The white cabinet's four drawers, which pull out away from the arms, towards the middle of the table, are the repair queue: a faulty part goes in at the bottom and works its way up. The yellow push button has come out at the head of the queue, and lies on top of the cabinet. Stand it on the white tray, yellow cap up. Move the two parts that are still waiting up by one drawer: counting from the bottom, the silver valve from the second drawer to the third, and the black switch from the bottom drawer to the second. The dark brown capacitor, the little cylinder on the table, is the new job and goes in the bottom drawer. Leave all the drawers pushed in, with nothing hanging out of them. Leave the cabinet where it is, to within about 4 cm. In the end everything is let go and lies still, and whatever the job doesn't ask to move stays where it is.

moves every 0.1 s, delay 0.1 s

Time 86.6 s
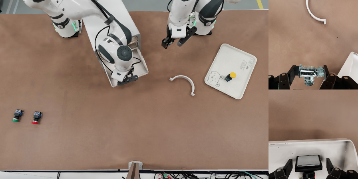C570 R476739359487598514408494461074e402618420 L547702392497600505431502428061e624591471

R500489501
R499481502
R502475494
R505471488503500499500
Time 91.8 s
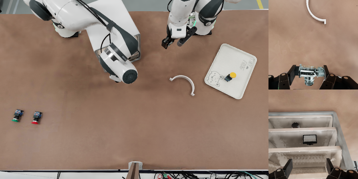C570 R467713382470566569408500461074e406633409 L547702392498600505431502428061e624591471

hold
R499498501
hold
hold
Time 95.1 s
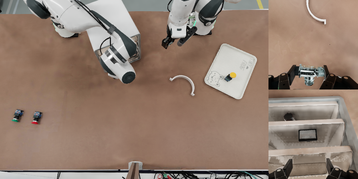C570 R461719394467556576408498461074e404631410 L547702392498600504431502428061e624591472

R500508503
R501510502
R502510501
R502510501
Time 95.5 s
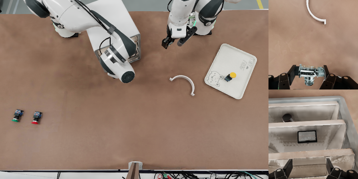C570 R460721395467557576408498461074e404630410 L547702392498600504431502428061e624591472

R504508497
R505508493500500497500
R508507486498500496500
R511508479497500496500
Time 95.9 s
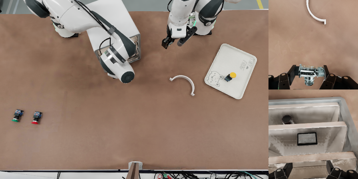C570 R460723395467557575408497462074e404630410 L547702392498600504431502428061e624591472

R516508466491499493500
R520509455486499491500
R519510457486498492500
R519509453482497491500
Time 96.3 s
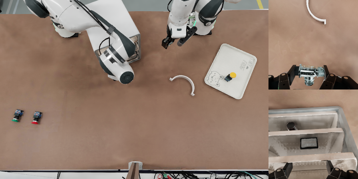C570 R464723389472564572407499464074e404630410 L547702392498600504431502428061e624591472

R519508450479496491500
R521508446475496490500
R521508444473496490500
R520507446473496490500
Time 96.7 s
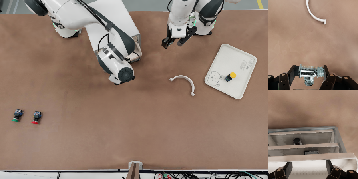C570 R470724376479578558406500465074e403628411 L547702392498600504431502428061e624591472

R518506448474496490500
R514500457477495492500
R509494465481495494500
R503477481487495497500
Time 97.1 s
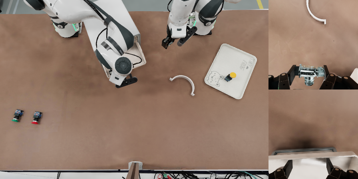C570 R476724362488592538406502466074e402623415 L547702392498600504431502428061e624591472

R498463493491495499500
R492446507492495499500
R488434517492496499500
R487444519494496500500
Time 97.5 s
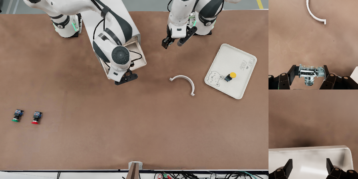C570 R477714360491595529406502465074e399616419 L547702392498600504431502428061e624591472

R488458518496496500500
R493479513498497501500
R497496507
R500504504
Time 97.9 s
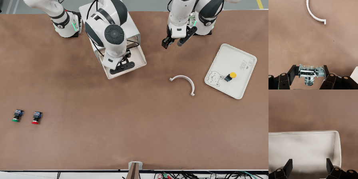C570 R473700364491597524407500463074e394607428 L547702392498600504431502428061e624591472

R502505501
R504503500
R505501498
R505501498
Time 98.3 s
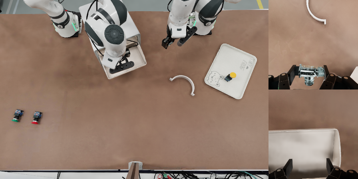C570 R472701365490596525407500463074e394607428 L547702392498600504431502428061e624591472

R505501498
R505501497
R504501497
R503501496
R501501496
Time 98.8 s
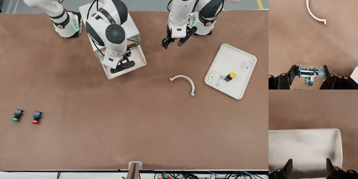C570 R473701366490596525407500462074e394607428 L547702392498600504431502428061e624591472

R500501497
R498500499
R498500500
R498499501
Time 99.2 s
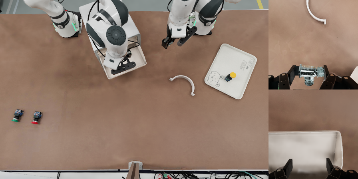C570 R474702365490596525408500462074e395608427 L547702392498600504431502428061e624591472

R498499501
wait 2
R486498494 L486500496500503500490
R472498487 L471501492500505500490
R460497481499500499500 L457501488501508500490
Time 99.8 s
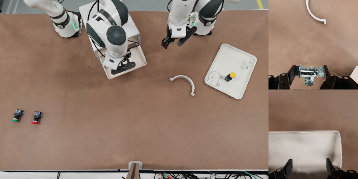C570 R473701364489596525408500461074e395608427 L547702392498600504430501428061e624591471

R461497483 L458503488501507500490
R456496485 L454506485502507499490
R454495487498501499500 L452507483503508499490
R451495487497501499500 L448507482502508499490
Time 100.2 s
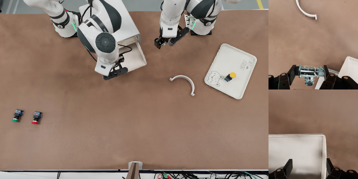C570 R463701357489596525408500461074e392607426 L536701390497600503425500434061e619591465

R459495490497501499500 L456506484503507499490
R458496489497501499500 L455506485503507499490
R456496488497501499500 L454505485503507499490
R453497485496501498500 L451504485503508498490
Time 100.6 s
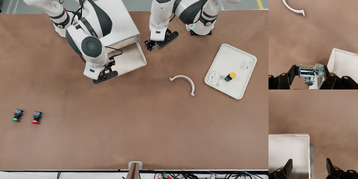C570 R452700352489596525408500461074e388605427 L524701387497600503421500439061e612593456

R459497488497501498500 L458504487503507498490
R457497487497501498500 L457505486503508498490
R456497487497501499500 L455506485503508498490
R453497485496501499500 L451506484502509499490
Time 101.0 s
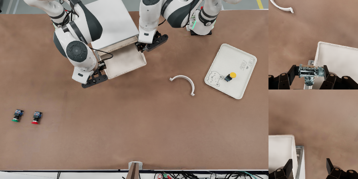C570 R441700346490597524408500461074e384604428 L512701384498600503416500445061e606596448

R461497489497501499500 L458506486502507499490
R460497489497501498500 L457508486503508499490
R458496488497500498500 L456510485503508498490
R459496488496500498500 L457510485503509498490
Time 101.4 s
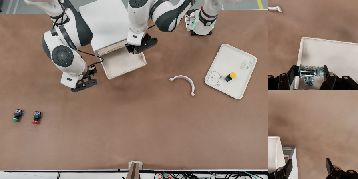C570 R430700341490597523408500461074e381603428 L500701381498600503413500451061e598600441

R469497493497501499500 L459517486503509498490
R480498499497501499500 L463525487503508499490
R490498503 L473536489503506499490
R494498505 L483541492503505499490
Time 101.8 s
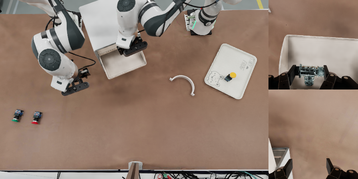C570 R422699337491597522408500461074e379602428 L490704378499600503410500456061e591606435

R495498505 L489540493502504499490
R495498505 L492535494502504500490
R494498506 L494529494501503500490
R494499506 L495523495501503500490
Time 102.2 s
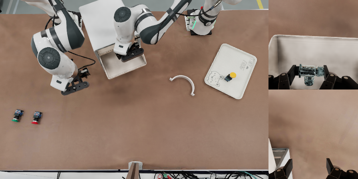C570 R422699337492598520408500461074e379602429 L487714377500600505409502458061e587611431

R496501504 L496517495
R498502502 L497516496
R501502500 L497515496
R502502498 L498517496
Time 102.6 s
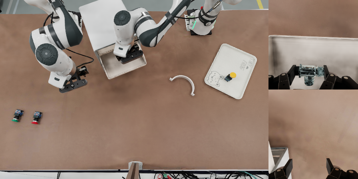C570 R420698339491598519408499462074e378600431 L486717377500600505409502458061e586612430

R503501498 L498519496
R503501498 L498517496
R503501498 L499517497
R503501498 L499516497
